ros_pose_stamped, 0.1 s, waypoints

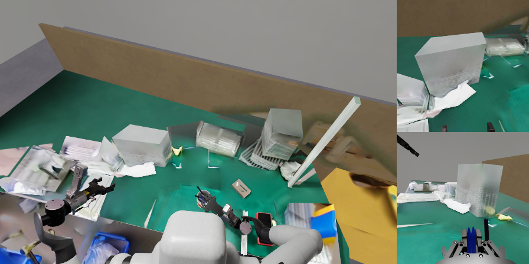R 366 -26 117, 54 83 12, 83 -55 11, 15. L 358 429 283, 75 -32 -58, -37 -93 3, 71. Camera -59 -8 1217, 62 1 -78, 3 -100 1
right_pose: {position: {x: 0.3659, y: -0.0263, z: 0.1168}, orientation: {x: -0.566, y: -0.347, z: -0.675, w: 0.320}}
right_gripper: {position: 0.0147}
left_pose: {position: {x: 0.3584, y: 0.4291, z: 0.2831}, orientation: {x: 0.875, y: -0.162, z: 0.446, w: 0.098}}
left_gripper: {position: 0.0706}

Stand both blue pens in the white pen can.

right_pose: {position: {x: 0.3659, y: -0.0263, z: 0.1168}, orientation: {x: -0.565, y: -0.348, z: -0.676, w: 0.321}}
right_gripper: {position: 0.0302}
